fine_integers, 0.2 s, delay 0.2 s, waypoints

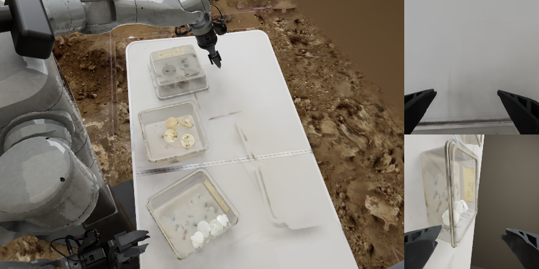R 81 -218 116, 96 6 -26, 26 1 97, 79. L 556 337 50, 29 -12 -95, -17 -98 7, 79. Camera 118 -476 976, 23 48 -85, 90 -43 0
8091,-21777,11568,13672,14527,11153,7872,55631,33711,4975,29985,-2409,4618,7880

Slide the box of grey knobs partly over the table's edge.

8048,-21795,11563,13692,14535,11150,7880,55917,34374,2260,30802,-2179,3902,7880
